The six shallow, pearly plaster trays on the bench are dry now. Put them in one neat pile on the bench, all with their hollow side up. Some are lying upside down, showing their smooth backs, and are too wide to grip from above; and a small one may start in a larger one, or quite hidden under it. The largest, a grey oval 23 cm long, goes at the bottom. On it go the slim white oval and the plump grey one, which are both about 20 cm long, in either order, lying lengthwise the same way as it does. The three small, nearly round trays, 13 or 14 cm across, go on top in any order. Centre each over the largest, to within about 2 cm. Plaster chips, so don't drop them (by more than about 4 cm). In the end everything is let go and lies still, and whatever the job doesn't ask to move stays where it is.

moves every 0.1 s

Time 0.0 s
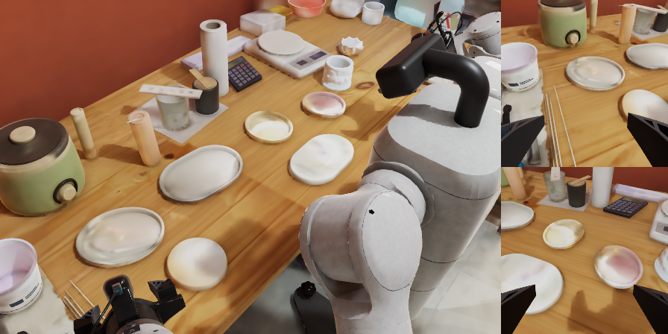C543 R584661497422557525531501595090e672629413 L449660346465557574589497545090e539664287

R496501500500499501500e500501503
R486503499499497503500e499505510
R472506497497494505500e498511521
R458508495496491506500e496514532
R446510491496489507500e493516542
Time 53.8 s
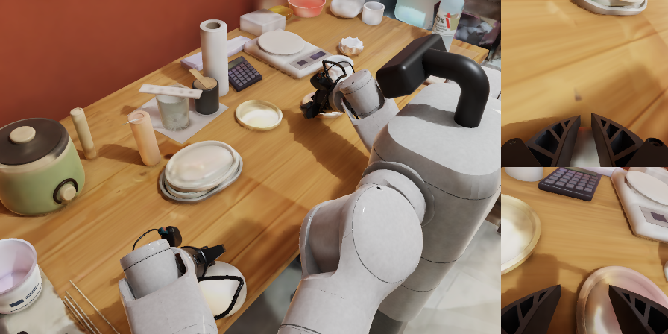C543 R542695522461559570572473563045e599689413 L476700390519574564588458523021e498632279

L509503486
L508502487
L508502486e514493492
L509501486e513489492
L510503484
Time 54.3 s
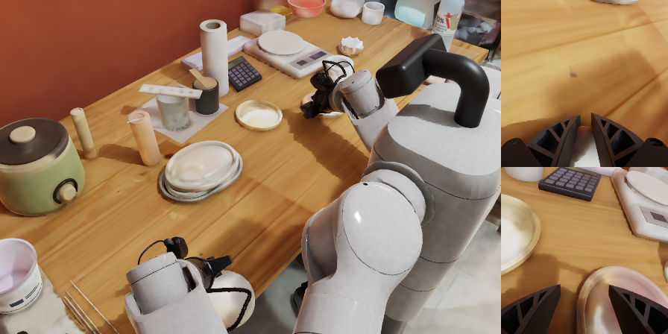C543 R542695522461559570572473563045e599689413 L479700384519574564588458523021e505631275

L510503485
L508502487
L504495494
L501489499
L499485502e499494499
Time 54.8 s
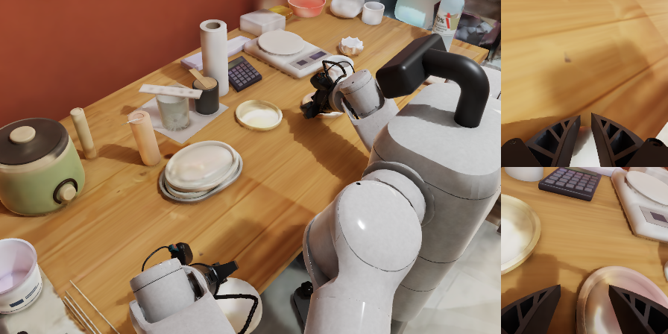C543 R542695522461559570572473563045e599689413 L482697380519574564587457524021e510630273

L498485503e498493499
L499487501
L500492501
L500491502
L499488502
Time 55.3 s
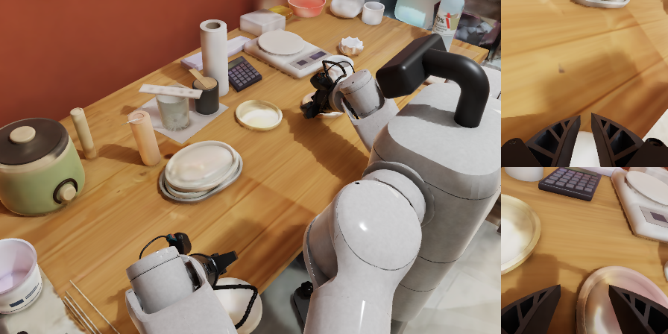C543 R542695522461559570572473563045e599689413 L482692381520575564587457524021e510629273

L497484503
L497484502e498492499
L497484503e497491499
L500493500
hold
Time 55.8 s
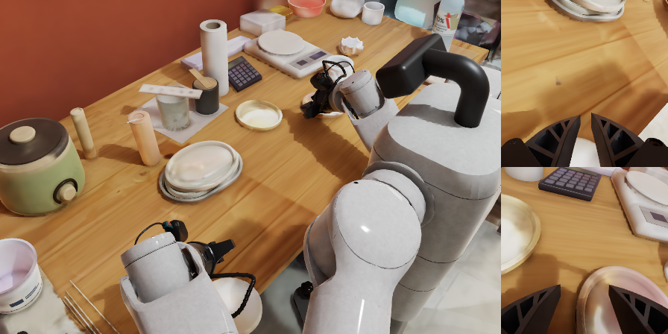C543 R542695522461559570572473563045e599689413 L480685382519574564587457524021e509628273

hold
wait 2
L501501498500499498500e504501499
L502503493501495495500e513503497
L502506485503489491500e526505494
L504509477504484486500e539506492
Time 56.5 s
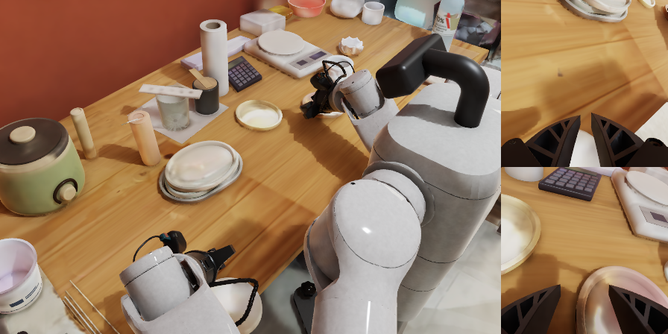C543 R542695522461559570572473563045e599689413 L481687378519571568580449530021e517629271

L506512471505480482500e548506493
L508512467506476480500e557505496
L510512464507473479500e564502500
L511511462508472479500e568499505
L512510460509470480500e569496512
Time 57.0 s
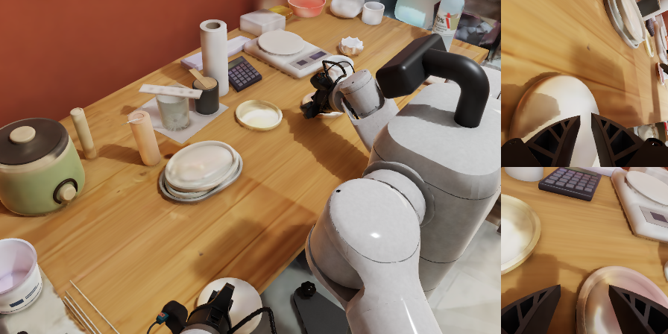C543 R542695522461559570572473563045e599689413 L486691362509556582539422549021e545630271

L513508460509469482500e568493518
L514506462509470484500e564490523
L513504464509472486500e556490526
L512503467508475489500e547490526
L510502472506479492500e538490525
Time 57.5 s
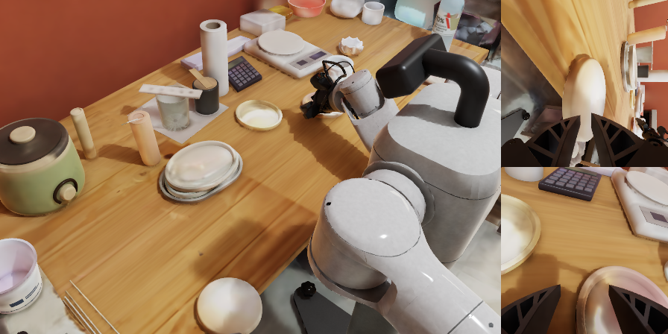C543 R542695522461559570572473563045e599689413 L492693344481544588496410544021e572626281

L508501479504483494500e528492520
L505501488502490496500e517495513
L503502495501496498500e507498506
L501501498
hold
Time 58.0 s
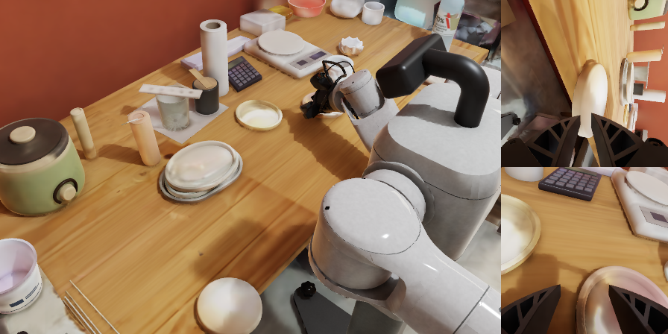C543 R542695522461559570572473563045e599689413 L493693340472542586487409540021e579625286

hold
hold
L500504503505500502521
L501507507510500504521
L500509510512500504512
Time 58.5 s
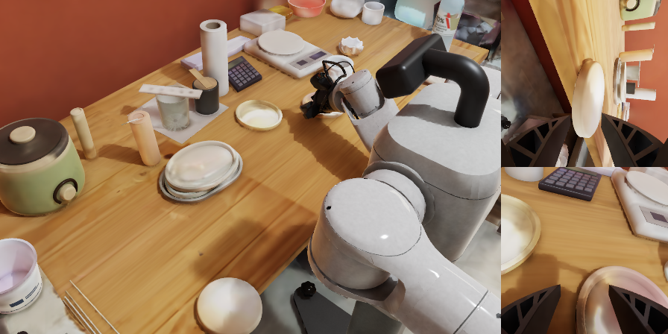C543 R542695522461559570572473563045e599689413 L494695342471533590490406532040e578628285

L500509510513500504500
L500509510513500504500e486517493
L500509510512500504500e485517493
L500506507507500502500
L499505507507500502500
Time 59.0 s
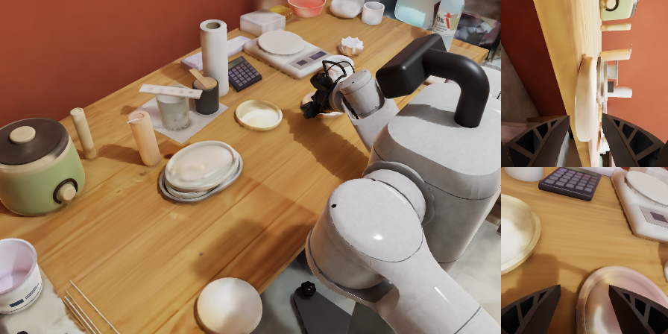C543 R542695522461559570572473563045e599689413 L495699345469515594495401514041e573635284

L499505507509500503500
L499506507507501502500
L498504508505501502500
L498502508504500502500
L498502508504500502500
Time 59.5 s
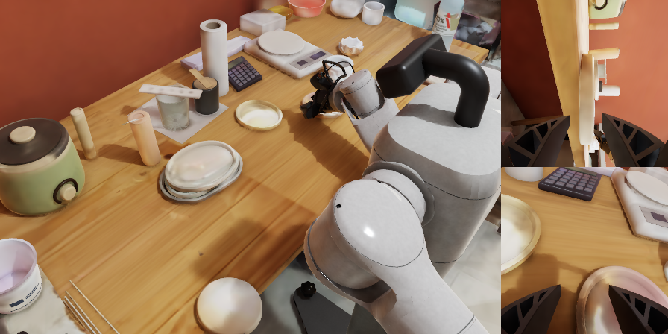C543 R542695522461559570572473563045e599689413 L494701349469504595499400504041e570641284

L498501507504500502500
L498502507503500501500
L497501506e494502497
L497500505e494500496
L499500505
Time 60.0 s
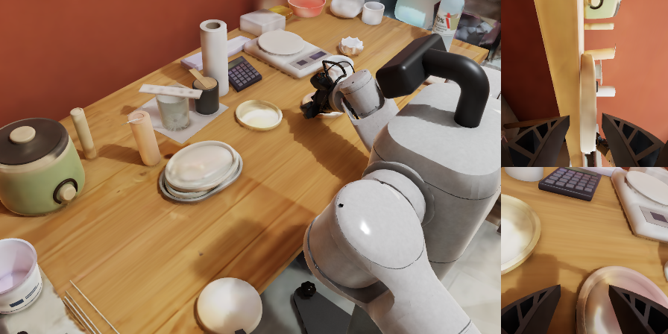C543 R542695522461559570572473563045e599689413 L494701351469500595500400500041e568644284

L499500505
L498500504
L498500504
L498499504
L498499504
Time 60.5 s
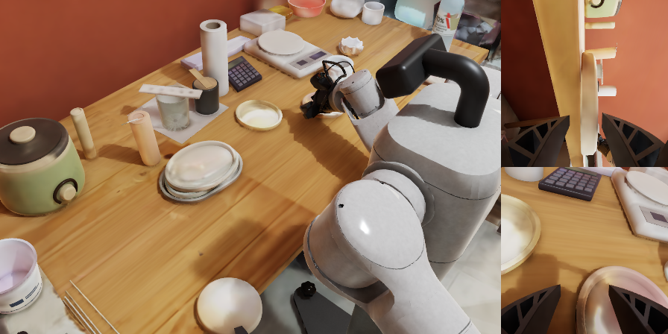C543 R542695522461559570572473563045e599689413 L493701353469501595500400501041e568644284

L498499504
L498499504
L498499504
L498500504
L498500504
